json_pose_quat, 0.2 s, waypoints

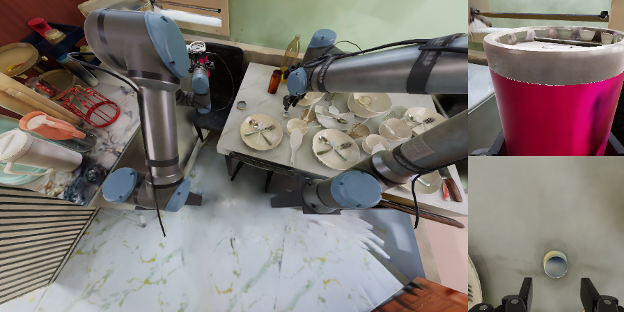R 466 -290 78, -1 -1 -100, 50 -87 1, 49. L 749 224 132, 95 15 -27, 16 -99 1, 81. Camera -70 3 648, 38 2 -92, 2 -100 -1
{"right": {"position": [0.466, -0.290, 0.078], "rotation": [0.005, 0.966, 0.259, -0.007], "gripper": 0.049}, "left": {"position": [0.749, 0.224, 0.132], "rotation": [0.046, -0.793, -0.065, -0.604], "gripper": 0.081}}

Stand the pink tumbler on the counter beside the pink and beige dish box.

{"right": {"position": [0.466, -0.290, 0.079], "rotation": [0.001, 0.966, 0.259, -0.002]}, "left": {"position": [0.754, 0.252, 0.135], "rotation": [0.073, -0.788, -0.101, -0.604], "gripper": 0.067}}
